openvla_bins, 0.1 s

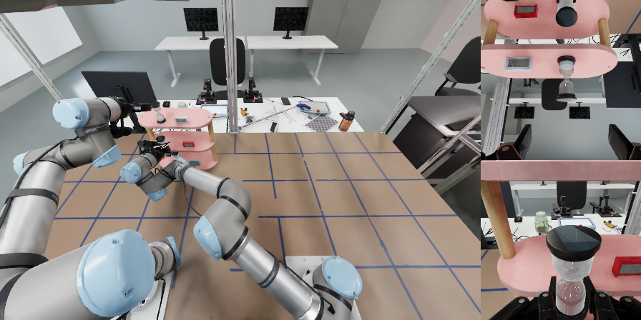R -417 -68 995, 5 -42 91, 100 4 -4, 35. L -422 -224 758, 5 -32 94, -100 -4 4, 88. Camera 917, 0 -68 -73

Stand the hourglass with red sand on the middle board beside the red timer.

128 125 131 128 128 128 0 128 128 128 128 128 128 255
